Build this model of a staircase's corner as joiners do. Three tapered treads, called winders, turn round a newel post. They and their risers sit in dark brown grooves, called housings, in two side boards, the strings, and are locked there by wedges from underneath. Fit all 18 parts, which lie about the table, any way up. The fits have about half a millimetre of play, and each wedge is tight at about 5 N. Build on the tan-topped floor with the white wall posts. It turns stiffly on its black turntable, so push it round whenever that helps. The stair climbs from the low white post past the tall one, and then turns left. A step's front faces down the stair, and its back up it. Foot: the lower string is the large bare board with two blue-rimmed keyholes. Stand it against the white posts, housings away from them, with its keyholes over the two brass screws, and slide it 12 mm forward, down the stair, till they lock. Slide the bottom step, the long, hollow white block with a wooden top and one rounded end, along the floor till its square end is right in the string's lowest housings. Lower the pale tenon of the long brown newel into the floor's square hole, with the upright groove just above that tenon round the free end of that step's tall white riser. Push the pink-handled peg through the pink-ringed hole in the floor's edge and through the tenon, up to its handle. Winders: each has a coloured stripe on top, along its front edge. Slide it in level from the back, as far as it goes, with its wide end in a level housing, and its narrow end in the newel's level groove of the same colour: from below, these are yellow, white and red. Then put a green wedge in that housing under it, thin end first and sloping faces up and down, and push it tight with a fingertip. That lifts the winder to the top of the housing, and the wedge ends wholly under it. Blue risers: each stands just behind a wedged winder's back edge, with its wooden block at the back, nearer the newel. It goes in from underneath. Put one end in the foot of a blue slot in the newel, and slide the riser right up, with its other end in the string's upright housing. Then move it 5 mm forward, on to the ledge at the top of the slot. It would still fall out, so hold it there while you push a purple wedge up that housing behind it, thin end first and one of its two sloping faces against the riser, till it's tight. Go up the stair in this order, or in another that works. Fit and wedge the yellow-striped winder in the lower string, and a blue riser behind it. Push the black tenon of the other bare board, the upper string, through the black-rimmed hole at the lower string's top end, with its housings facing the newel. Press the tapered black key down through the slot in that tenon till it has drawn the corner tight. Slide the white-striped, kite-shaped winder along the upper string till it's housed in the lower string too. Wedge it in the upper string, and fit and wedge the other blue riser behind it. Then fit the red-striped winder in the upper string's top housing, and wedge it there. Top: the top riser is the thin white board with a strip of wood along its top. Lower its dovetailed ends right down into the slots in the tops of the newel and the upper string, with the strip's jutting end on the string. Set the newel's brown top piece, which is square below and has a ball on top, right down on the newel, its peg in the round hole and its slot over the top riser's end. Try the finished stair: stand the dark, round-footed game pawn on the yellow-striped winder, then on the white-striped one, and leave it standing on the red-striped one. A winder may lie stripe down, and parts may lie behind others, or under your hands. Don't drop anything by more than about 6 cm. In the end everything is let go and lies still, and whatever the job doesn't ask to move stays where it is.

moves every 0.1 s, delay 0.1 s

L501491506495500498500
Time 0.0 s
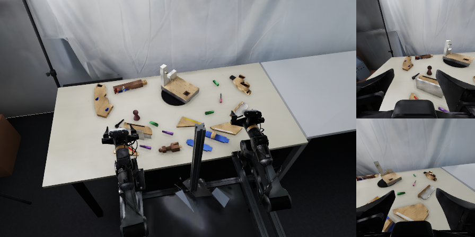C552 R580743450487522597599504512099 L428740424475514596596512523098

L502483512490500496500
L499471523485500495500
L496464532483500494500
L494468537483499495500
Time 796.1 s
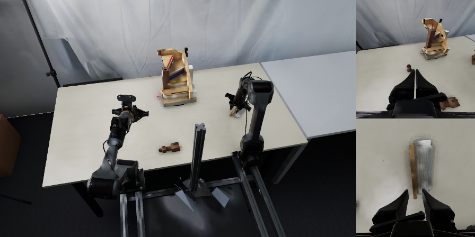C552 R583783484493600506576509436032 L447726442507553585600501492000

R498509501
R498509501
R497509501
R497506500
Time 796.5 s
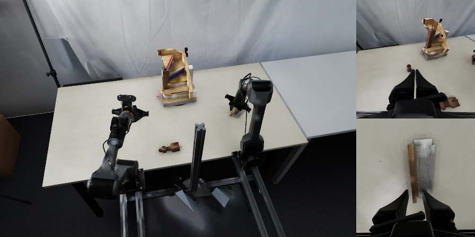C552 R583786485493600506576509436032 L447726442507553585600501492000

R497503500
R497501500
R497501500
R497501500
R497501500
R497501500
R497500500
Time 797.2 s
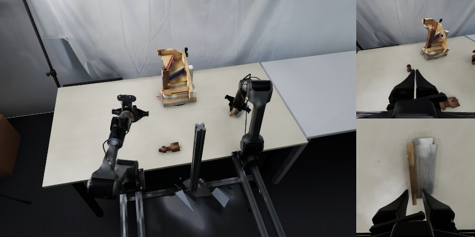C552 R583786485493600506576509436032 L447726442507553585600501492000

R497500500
R498500499
hold
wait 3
R499500500501500500468
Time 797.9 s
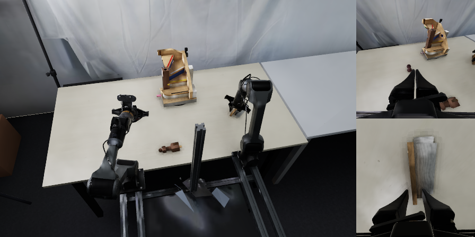C552 R582787485492600506576510436032 L447726442507553585600501492000

R499500500501500500468
R499500500500500500483
R500500499500500500492
R500500499500500500492
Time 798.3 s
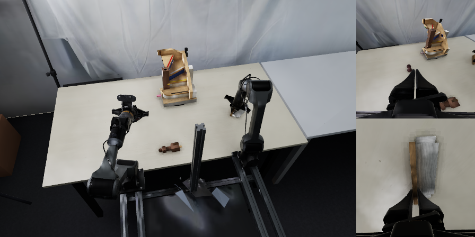C552 R582786485492599507576510436010 L447726442507553585600501492000

R500500499500500500491
R499490499 L504498495500501500540
R498479499499499500491 L509496489499502500540
R491473499501493500491 L509491484499500499532
R485470501503488500491 L505485482499497499511
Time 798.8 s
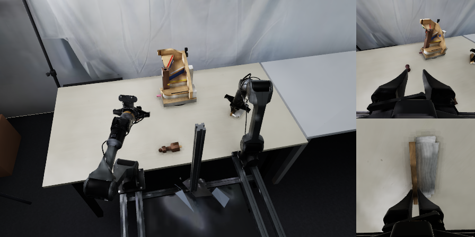C552 R581783484492599506577510437010 L450726440510553584599500488042

R479474503506483499491 L497474484504493497500
R475478504507479499491 L491468488507490496500
R473480503507477500491 L492466491508493496500
R472481503508477500491 L495466493508496497500
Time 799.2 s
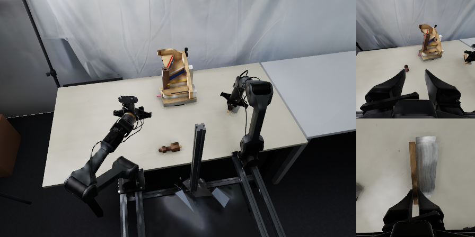C552 R573777485490599510589513456010 L451717435508547588600497493043

R472480502508477500491 L507473492504505501500
R471480501508477500491 L517481491501511505500
R471481499508477500491 L523486490499517509500
R471481498508478500491 L526488489498519511500
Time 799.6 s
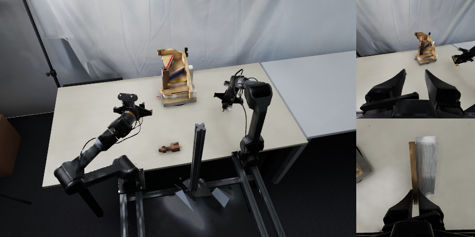C552 R565773484488598514596515479010 L455709433516543589599498484043

R471481497509478500491 L528489487498521511500
R472481496509478500491 L531490486498522510500
R472481495509478500491 L531491484499522511500
R472482495509478500491 L532490483500523510500
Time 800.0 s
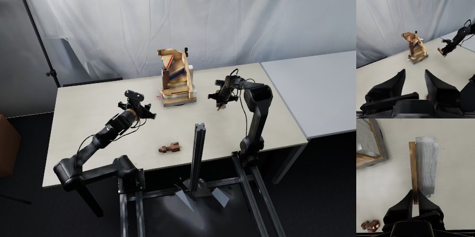C552 R556768482483597518599516505010 L464705429531546583592509461043

R472482494509478500491 L530489482501522509500
R472482493510477501491 L528490480501522510500
R472481492510477501491 L528490478501523509500
R472481491510478501491 L526490478502522509500
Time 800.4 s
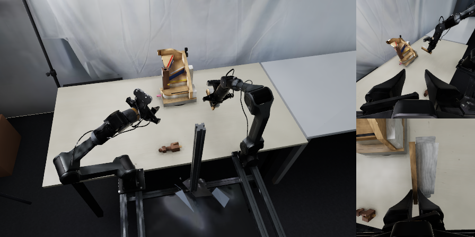C552 R546764479477595521593514535010 L475700422549547573575519437043

R473481490510478501491 L526490476503523509500
R473481489511478501491 L526490475503523508500
R473481488511478501491 L523489474504523508500
R474481487511479501491 L523489472504523508500
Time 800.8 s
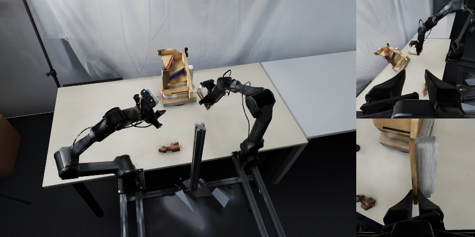C552 R538760475472593523582511556010 L482696416561548563558527423043

R474481486510479501491 L522489471505523507500
R475481486511479501491 L520489471505523506500
R477481486510480501491 L517490473505521505500
R480482488509482502491 L515491474505520505500
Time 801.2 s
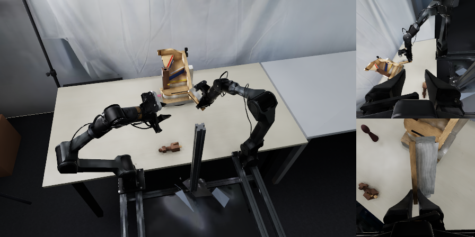C552 R529755469465591524563503577010 L489691405574547547532537413043

R483484490508486502491 L512492478504516504500
R489488494506491502491 L508496486502511503500
R491489495505493502491 L506497488501508503500
R492490496505494502491 L506498488501508503500
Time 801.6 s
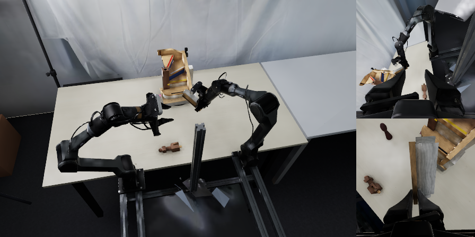C552 R525752466462589524552500585010 L492689400579547539518542411043

R491489496505494502491 L506497489501508502500
R492489496505494502491 L505498491502507502500
R492490497504494502491 L505498490501507502500
R493490497504495502491 L505497491501506502500
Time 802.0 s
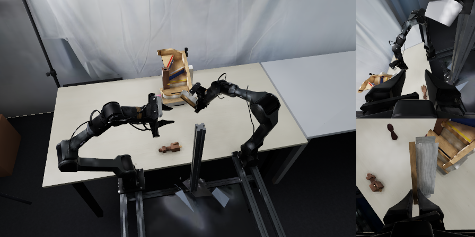C552 R523751464460588524546497589010 L493688397582546534511545411043

R493490497504495502491 L505496491501506502500
R494490498504497502491 L504498493500505502500
R496492500503498502491 L503501496500503502500
R497493501 L502502497499502502500
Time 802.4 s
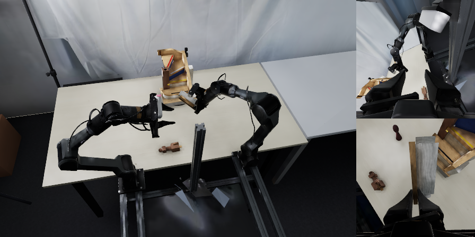C552 R522750462458588524542495591010 L494686395583546531507547412043

R498493502 L502502498
R498493502 L502502499
R498493502 L502502499
R498493502 L502502499
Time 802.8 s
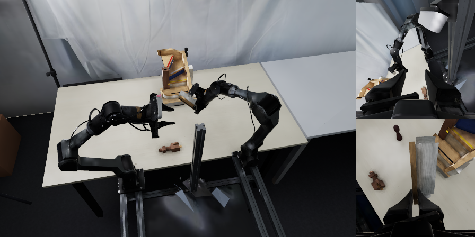C552 R522750462458588524541495591010 L494686395584546530507547412043

R498493502 L502502498
R498493502 L501502499
R498494502
R498496502
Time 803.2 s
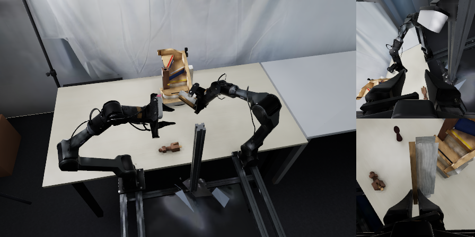C552 R521749462458587524542495591010 L495687395583546530506546412043

R499497502
R499497502 L501501498
R499498501
R499497502
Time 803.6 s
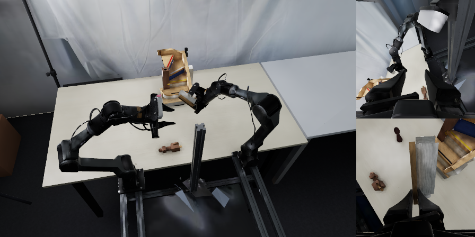C552 R521749462457587525542495591010 L495687395584546529506546411043

R499498502
R499498501
R499498501
R499498501
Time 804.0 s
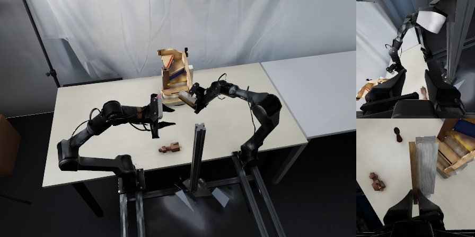C552 R521749462457587525542495591010 L495687394584547529505546411043

R499498501
R499498501
R499498501
R499498501
